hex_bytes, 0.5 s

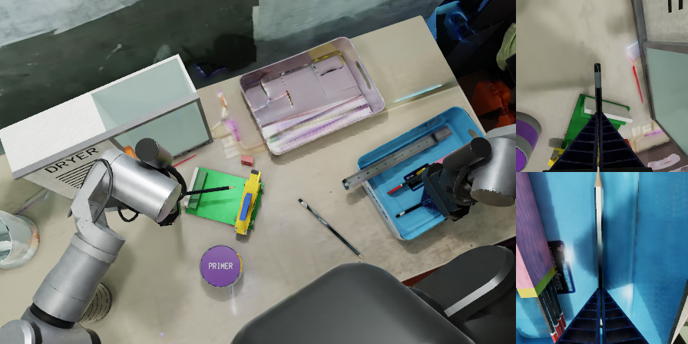R 384 966 175, -1 100 0, 44 1 -90, 5. L -179 897 178, -3 99 13, -14 -14 98, 5. Camera 982, 0 97 25, 100 0 0

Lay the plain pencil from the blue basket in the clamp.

800800800800800800FFF5657CE87F7EF79DA25FFF
